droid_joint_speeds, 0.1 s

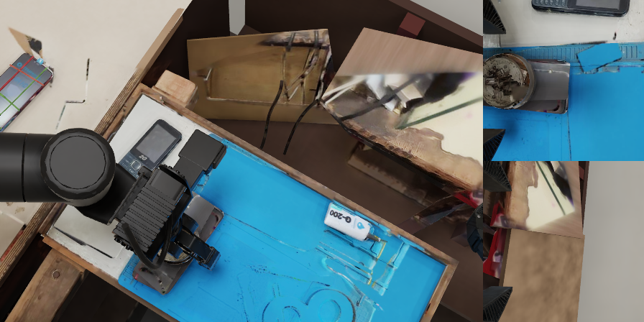R joints 14 -8 0 -126 -6 53 5, 472 -219 107, 80 13 -59, 16 -99 0, 108. L joints -11 62 -53 -125 121 33 73, 193 204 26, 0 0 -100, 0 -100 0, 108. Camera 141 54 878, 24 14 -96, 51 -86 0

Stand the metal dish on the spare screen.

[0.00, 0.00, 0.00, 0.00, 0.00, 0.00, 0.00, 0.00, -0.05, 0.16, 0.11, -0.31, 0.29, -0.06, 0.21, 0.00]
